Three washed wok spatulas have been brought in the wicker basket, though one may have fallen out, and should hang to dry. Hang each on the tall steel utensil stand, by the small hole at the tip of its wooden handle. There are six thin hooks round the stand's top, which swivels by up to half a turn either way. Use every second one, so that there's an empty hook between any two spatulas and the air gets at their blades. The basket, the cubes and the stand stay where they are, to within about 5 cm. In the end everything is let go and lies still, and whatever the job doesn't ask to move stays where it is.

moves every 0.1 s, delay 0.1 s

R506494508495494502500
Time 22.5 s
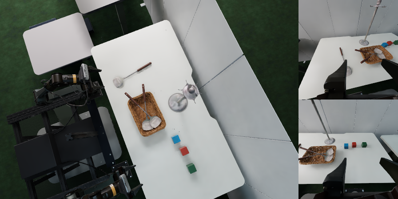C580 R487738185580550533538501408098 L432735321587546517521497402099

R512488515489489504500
R514488524487483504500
R514490529488480502500
R512497532491478501500
R511500534492477501500
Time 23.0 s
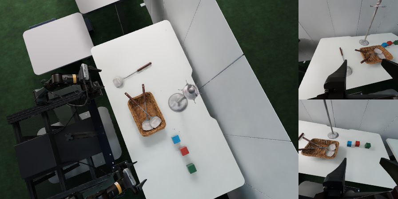C580 R491736192569560539554491416098 L432735321587546517521497402099

R510503536493477501500
R509505537493477501500
R508507539493477502495
R506509540493477502495
R505510542493477502494
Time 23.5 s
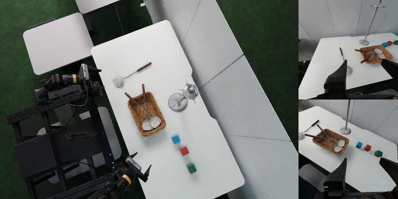C580 R494740207551569552579487441095 L432735321587546517521497402099

R504510542492478501500
R503505529495485500500
R501504530496486500495
R501506534494485500495
R500505531495487500500
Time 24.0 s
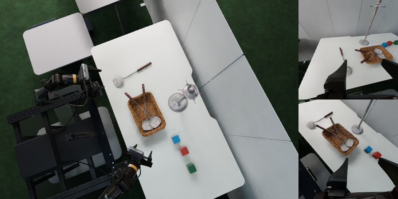C580 R494746220533576556592485465088 L432735321587546517521497402099

R500505532494486499500
R499505536493485498500
R499505534494486498500
R497505535494487497493
R496506538493486497493
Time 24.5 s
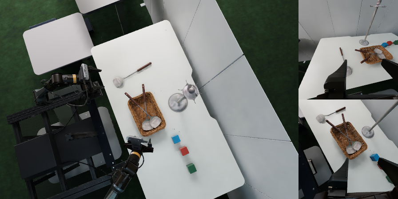C580 R492750234520582554598485486085 L432735321587546517521497402099

R496505538493486497500
R495505540494487497495
R493506541494487497495
R492507543493486496500
R496504530495491497500
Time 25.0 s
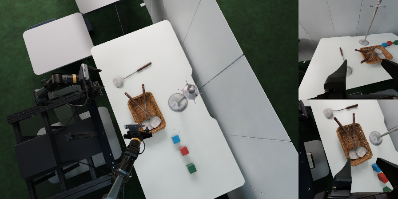C580 R488753250512587548598483507076 L432735321587546517521497402099

R495505529495491497495
R493506532494490497495
R491508538493488496500
R493507527494490497500
R493508527494490497495
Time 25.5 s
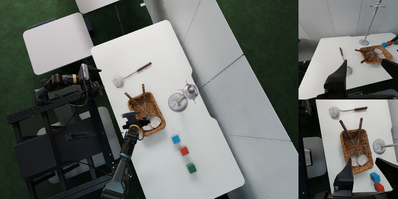C580 R484756264508590543596481522072 L432735321587546517521497402099

R492509531493489496500
R490511538493487496500
R493508527494490496500
R493510527494490496500
R492513529493489496500
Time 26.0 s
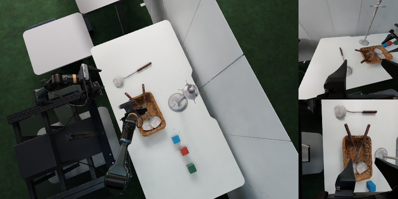C580 R480760277505593537591480537067 L432735321587546517521497402099

R489516535492486496500
R492512524494490497500
R490514521494489498500
R488518523494488498500
R486521526494486498500
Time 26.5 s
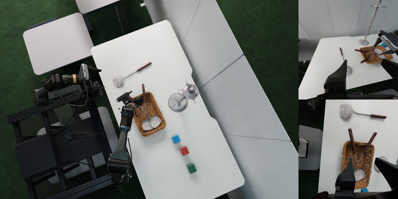C580 R476766289503595530583481552067 L432735321587546517521497402099

R488517518495490498500
R488515512496491499500
R488513509496493499500
R489513509497493499500
R489512507497494500500
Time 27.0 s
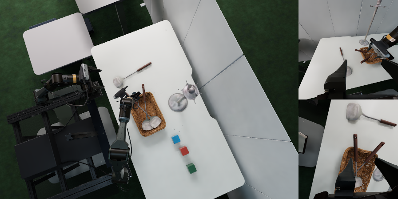C580 R471774296501597525575483564067 L432735321587546517521497402099

R491510506497495500500
R493508505498496500500
R493506504498496500500
R493506503498496500500
R493506503498497500500
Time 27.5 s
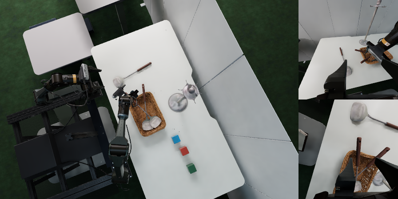C580 R468778298501597522571484569067 L432735321587546517521497402099

R493506503498497500500
R495504502
R497501501
hold
hold
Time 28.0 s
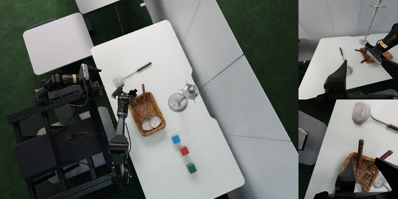C580 R467780299500598521569485571067 L432735321587546517521497402099

hold
hold
hold
hold
hold
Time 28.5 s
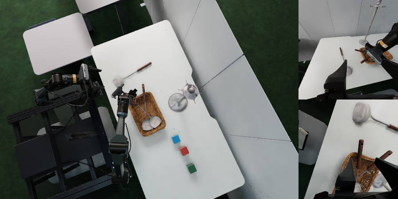C580 R467780299500598521569485571067 L432735321587546517521497402099

hold
hold
R499511505501500501473
R498519508502500502473
R498524511503500502486
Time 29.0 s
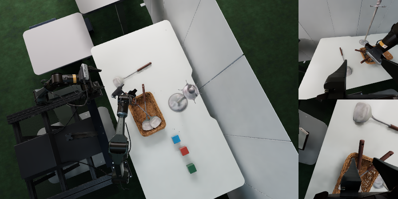C580 R466781300499598520569486571048 L432735321587546517521497402099

R499522510503500502500
R501519507502500501495
R502516505501500501495
R503513503
R504511503
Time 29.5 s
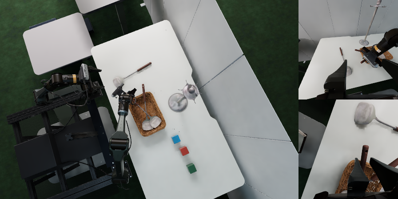C580 R464789303497597522568486572037 L432735321587546517521497402099

R504510503
R504509503
R504508503
R504507503
R504505502501501499495
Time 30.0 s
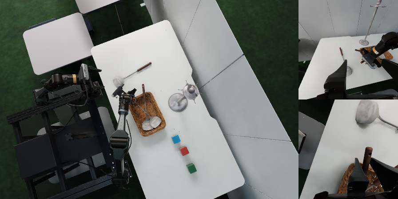C580 R464793303496598522568486572037 L432735321587546517521497402099

R504503502501501499495
R505501502
R506501501
R506501501
R505501501
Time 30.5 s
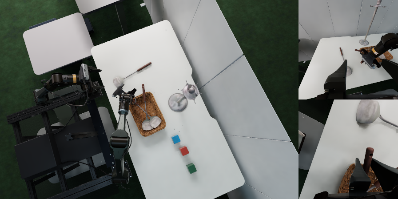C580 R464794303496597522568486572032 L432735321587546517521497402099

R504501501501501500468
R503501500500501500468
R503501499500501500483
R501501499500501500485
R501500499500500500485
